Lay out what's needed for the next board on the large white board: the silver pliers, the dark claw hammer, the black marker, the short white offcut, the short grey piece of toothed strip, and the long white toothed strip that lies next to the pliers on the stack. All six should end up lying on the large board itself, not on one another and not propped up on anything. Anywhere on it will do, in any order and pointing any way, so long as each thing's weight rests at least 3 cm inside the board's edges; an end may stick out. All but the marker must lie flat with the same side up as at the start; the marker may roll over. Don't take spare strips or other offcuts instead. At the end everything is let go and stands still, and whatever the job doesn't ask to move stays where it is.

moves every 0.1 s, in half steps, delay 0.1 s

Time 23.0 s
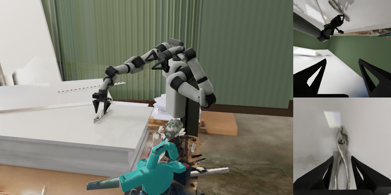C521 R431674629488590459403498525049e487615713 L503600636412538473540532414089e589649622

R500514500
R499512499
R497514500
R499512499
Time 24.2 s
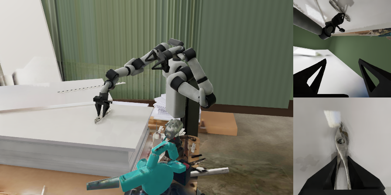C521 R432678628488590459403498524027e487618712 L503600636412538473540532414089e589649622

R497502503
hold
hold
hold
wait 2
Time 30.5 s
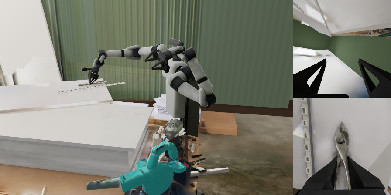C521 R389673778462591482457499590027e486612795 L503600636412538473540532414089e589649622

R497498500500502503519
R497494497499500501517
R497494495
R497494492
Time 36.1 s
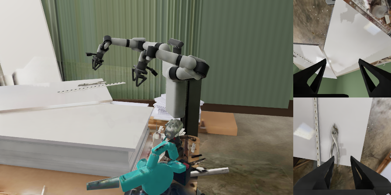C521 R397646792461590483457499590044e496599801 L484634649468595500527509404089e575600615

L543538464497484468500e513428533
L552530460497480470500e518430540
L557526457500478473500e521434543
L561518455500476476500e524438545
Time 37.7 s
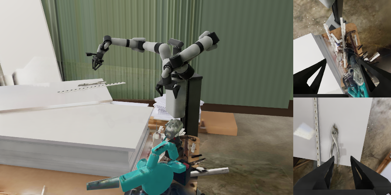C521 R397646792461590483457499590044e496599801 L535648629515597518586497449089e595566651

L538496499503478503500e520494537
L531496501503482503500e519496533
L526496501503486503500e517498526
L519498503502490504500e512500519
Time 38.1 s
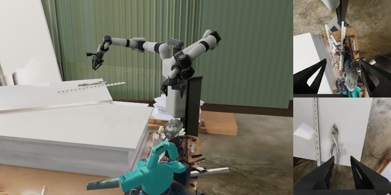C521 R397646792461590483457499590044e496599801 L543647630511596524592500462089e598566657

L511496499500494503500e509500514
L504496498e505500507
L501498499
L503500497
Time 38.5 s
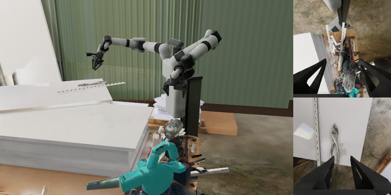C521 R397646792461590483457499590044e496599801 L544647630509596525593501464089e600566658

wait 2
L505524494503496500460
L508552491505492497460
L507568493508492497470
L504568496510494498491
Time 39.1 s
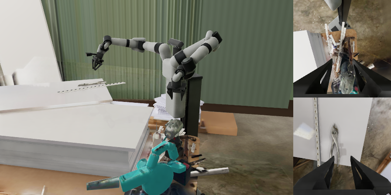C521 R397646792461590483457499590044e496599801 L546653628509596527595500467050e600567656

L511570497507496498500
L513570498506496500500
L513568501506498500500
L513566501503498500500
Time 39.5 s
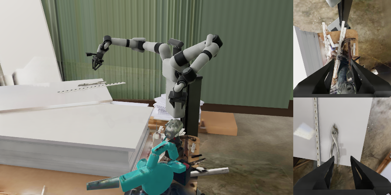C521 R397646792461590483457499590044e496599801 L549668627509595531596501471044e599572649

L514566505
L517566505500498503500
L517566502497496506500
L517566502495496506500
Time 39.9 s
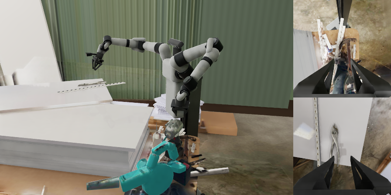C521 R397646792461590483457499590044e496599801 L553679628508595532596501473044e599575645

L516564501493496507500
L514562499491496510500
L517562496489496512500e512522492
L515560495488496513500e511522491
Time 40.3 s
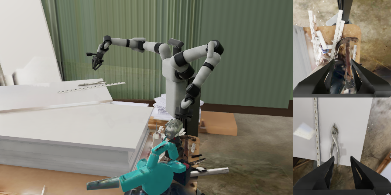C521 R397646792461590483457499590044e496599801 L558694628501596526597505477044e600579642

L505536494493498510500
L502530491495498509500
L505534486492496512500
L512540492493496510500
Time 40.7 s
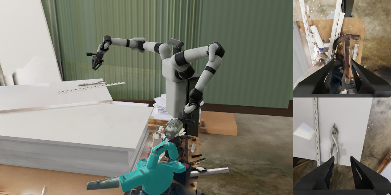C521 R397646792461590483457499590044e496599801 L560701626495598521597510479044e600581641

L505522497497500506500
L501516493496500504500
L502518491497498506500
L507520493
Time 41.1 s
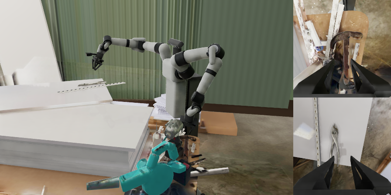C521 R397646792461590483457499590044e496599801 L561706624489598518597514481044e600583639

L504518496499500504500
L503516497
L505516497499498504500
L503514494
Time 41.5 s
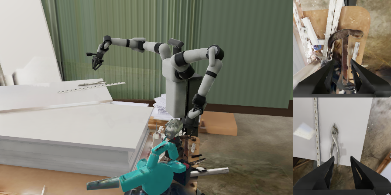C521 R397646792461590483457499590044e496599801 L562708623486598516597517482044e599584638

L504514498500500503500
L501510499
L501506501
L500504503
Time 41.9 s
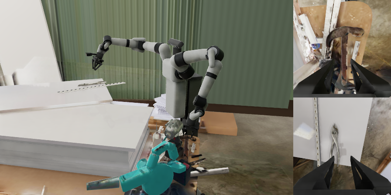C521 R397646792461590483457499590044e496599801 L563710622485598516597518482044e598585637

L500504503
L500504503
hold
hold
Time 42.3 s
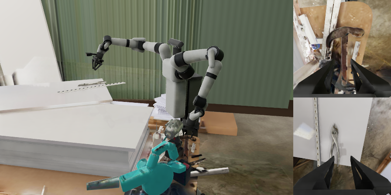C521 R397646792461590483457499590044e496599801 L563710622485598516597518482044e598586636

hold
L500524503500498500500
L500542506500496500500
L502538510
L497528506
L499526499
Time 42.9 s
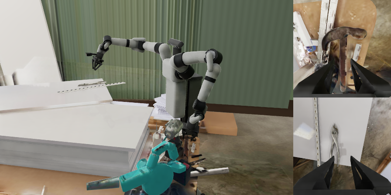C521 R397646792461590483457499590044e496599801 L563717622485598515597518483044e595589632

L500526503
L499518504
L497514503
L499512501
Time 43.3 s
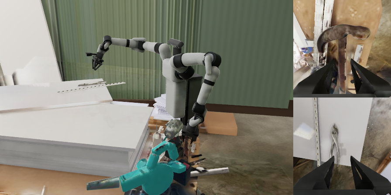C521 R397646792461590483457499590044e496599801 L563721623485598515597518482044e593592629

L499514501
L499508501
L499508501
L499510501
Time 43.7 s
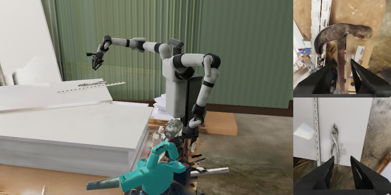C521 R397646792461590483457499590044e496599801 L563723623485598516597518482044e592594628

L499510501
L499508501
L499504501500498500460
L499500501500498500460
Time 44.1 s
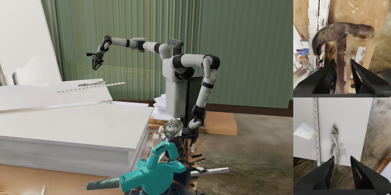C521 R397646792461590483457499590044e496599801 L563725623485598515597518482031e591595627

L499500501500498500470
L499500501500498500472
L499500501500498500472
L499500501500498500472
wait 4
L499476501
L499452501
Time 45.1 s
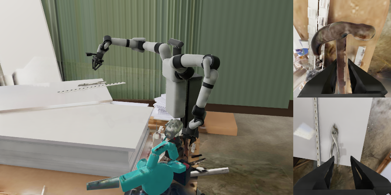C521 R397646792461590483457499590044e496599801 L564725623486598515597517483029e592593629

L502430504501496499490
L499424501501492499490
L500424508505482491490
L503426521509474487490
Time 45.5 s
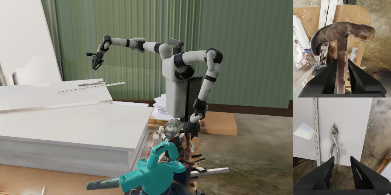C521 R397646792461590483457499590044e496599801 L566714626489598518598513487029e597587635

L505430537513472485490
L507434541516472485490
L500436543519472485490
L497438546519474485490
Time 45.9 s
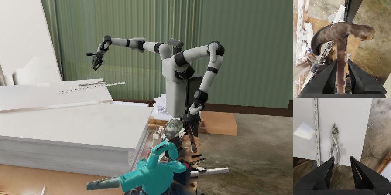C521 R397646792461590483457499590044e496599801 L568702633497596528600501507029e601579645

L492442551519478488490
L489442552521480489490
L477442547516484491490
L468444544515488492490
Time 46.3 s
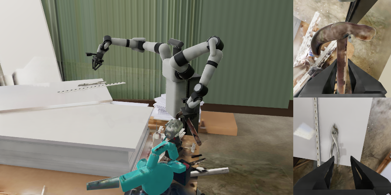C521 R397646792461590483457499590044e496599801 L566690644501591541597489523029e602573654

L460448542510494495490e518488543
L455450535507500495490e526496540
L444448530
L436450529500506503490
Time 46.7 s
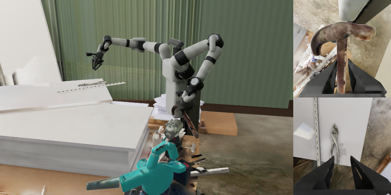C521 R397646792461590483457499590044e496599801 L558681652504588548595482524029e606573660

L438454525497510503490
L435456522497512503490
L424454526496516507490
L422454521495520509490
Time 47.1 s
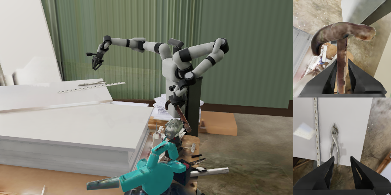C521 R397646792461590483457499590044e496599801 L547674656508589546596482520029e614580659

L426456520493520507490
L428458521495520506490
L426460520492520506490
L428462521492520506490
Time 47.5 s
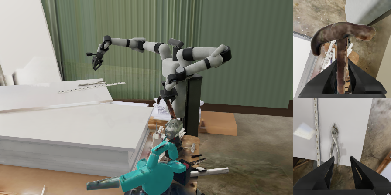C521 R397646792461590483457499590044e496599801 L534667659509591541598485511029e613587648

L430462521492520506490
L430464518492520506490
L430466518492522506490
L430468518492520506490
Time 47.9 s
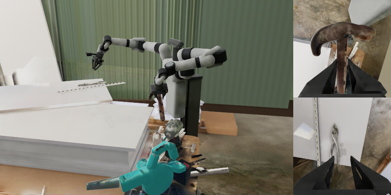C521 R397646792461590483457499590044e496599801 L520661662511593534599489499028e601587636

L432470517492520506490
L432472519493520507490
L430472518493520507490e428490484
L429472517493518507490e426484493
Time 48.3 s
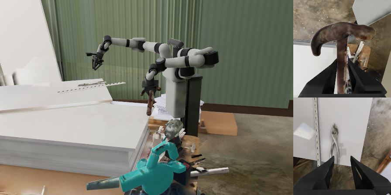C521 R397646792461590483457499590044e496599801 L507658664511595529599492488028e587587628

L426466517488520511490
L415454523488522516490
L425470521492520512490
L427476518492516509490
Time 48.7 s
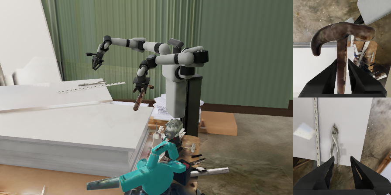C521 R397646792461590483457499590044e496599801 L494654667509597523597496478028e575586627

L428480521492514509490
L428480527492514509490
L427484528492512509490
L427484528493510507490
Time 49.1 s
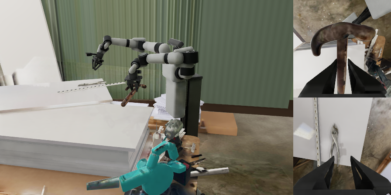C521 R397646792461590483457499590044e496599801 L479652671506598516595499469028e559587626

L428488532495506509490
L427490534495504509490
L428494538496500507490e432498528
L429494541496498507490e434498532
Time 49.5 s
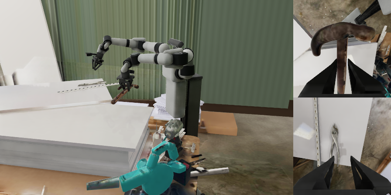C521 R397646792461590483457499590044e496599801 L467653676504599513595500468028e546589628

L432496543496496507490
L433496548497496506490
L429496546499492507490
L432498546499490507490
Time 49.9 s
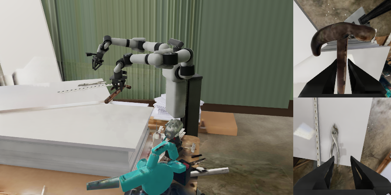C521 R397646792461590483457499590044e496599801 L453656683502599511596501474028e532592635

L432496549502490507490
L431494551503490508490
L429490549502490510490
L430490548502490510490
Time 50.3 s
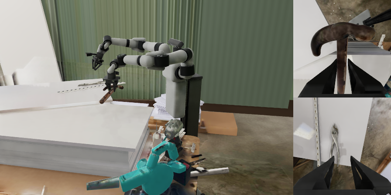C521 R397646792461590483457499590044e496599801 L441659691499599511598503482028e521596643

L429486549503492508490
L429486546503492508490e456508558
L430486545503492508490e461506562
L432486546503492511490
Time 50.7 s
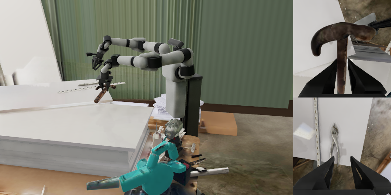C521 R397646792461590483457499590044e496599801 L428661697495599511599506490028e511599653

L429484549503494511490
L429486549503492511490
L432494546505494510490
L440498546505496510490
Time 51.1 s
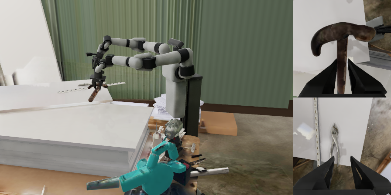C521 R397646792461590483457499590044e496599801 L416661703489599512599511497028e505602664

L462496536503498505490
L472502531503500505490
L470504524503500505490
L470506522502498507490
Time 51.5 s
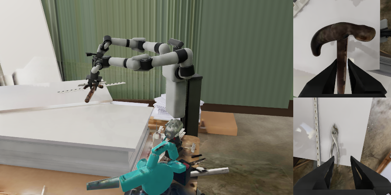C521 R397646792461590483457499590044e496599801 L407664708485598513599515500028e501606675

L479502521
L487500521
L492500517
L493502510
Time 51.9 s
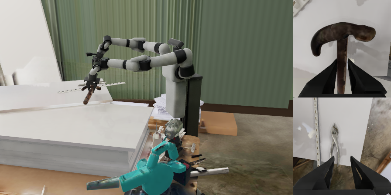C521 R397646792461590483457499590044e496599801 L405667709485598512599515501028e500608680

L493500507
L492498506
L495498509
L496496510
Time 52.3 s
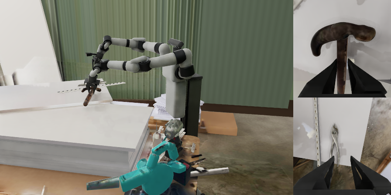C521 R397646792461590483457499590044e496599801 L404670709484598512599515502028e500609681

L496492507502502504520
L496490507502502504520
L498490509501502501518
L499494499
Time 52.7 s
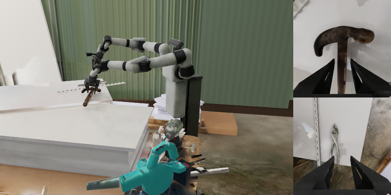C521 R397646792461590483457499590044e496599801 L404670711483598513598517500046e500609681

L499494499
L502494504
L502494504
hold
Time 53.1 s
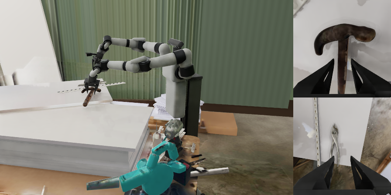C521 R397646792461590483457499590044e496599801 L404669710483598513599517501046e500609681

hold
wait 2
L500470500
L501440499
L518432489501504501500
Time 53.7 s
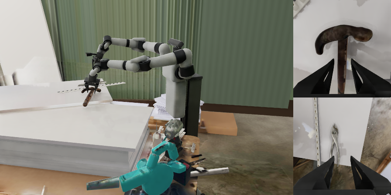C521 R397646792461590483457499590044e496599801 L404666710484598513599516500046e500608680

L535446473501506499500
L549476445498504496489
L550488432500502497489
L556498435501504496493
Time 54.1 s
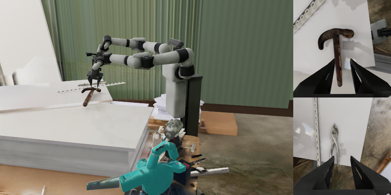C521 R397646792461590483457499590044e496599801 L414657706487598515599514493034e505601667

L556498443501504499500
L558502444501504499500
L558506444501504496500
L556506443501502496500
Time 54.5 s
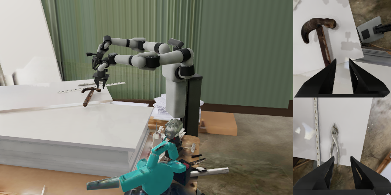C521 R397646792461590483457499590044e496599801 L426657698491598517599512488034e513598652

L558508447501504499500
L560506451501506499500
L558506450503504497500
L558506450
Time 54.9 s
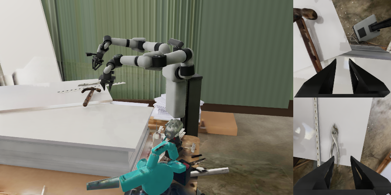C521 R397646792461590483457499590044e496599801 L438658689494598519598509484034e522595641

L560506451501502499500
L561504453503504497500
L560500451
L561500453504500498500
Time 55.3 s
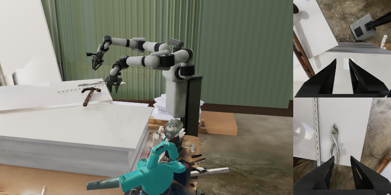C521 R397646792461590483457499590044e496599801 L448659682496598520598508481034e532593635

L563500454
L561500455503498500500
L563498457503498500500
L563498457504498501500
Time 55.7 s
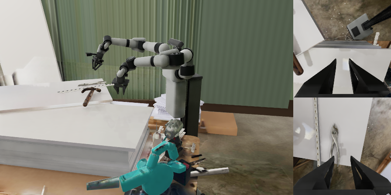C521 R397646792461590483457499590044e496599801 L461659675497597522598507480034e545590629

L563498457
L563498457504496498500
L563498460506496500500
L564500461504496501500
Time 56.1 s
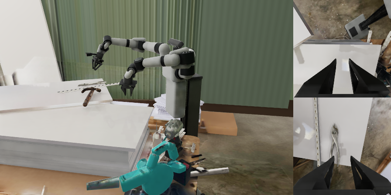C521 R397646792461590483457499590044e496599801 L475658666497597525598508480034e561587627

L567504461503494500500
L564506461503494503500
L563506462503494503500
L564512461503492503500
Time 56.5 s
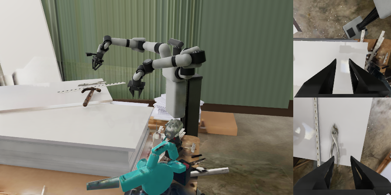C521 R397646792461590483457499590044e496599801 L489659660497596528598508483034e576587627

L565514464503492503500
L563518465503492503500
L562520467500492503500
L559524470500492503500
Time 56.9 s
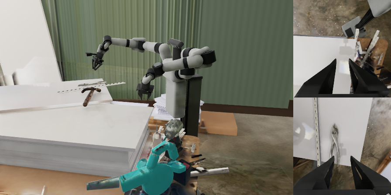C521 R397646792461590483457499590044e496599801 L501663653495596528599509487034e590588631

L561528474500492503500
L559534473500490503500
L558536474500490503500
L554540476500490503500
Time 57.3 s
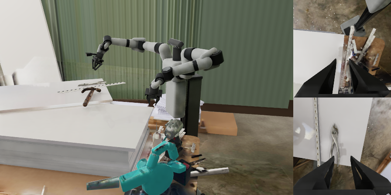C521 R397646792461590483457499590044e496599801 L513670648493596528599509491034e601590636

L551544479500492503500
L550548480499492501500
L549552482499490501500
L546560482497490500500
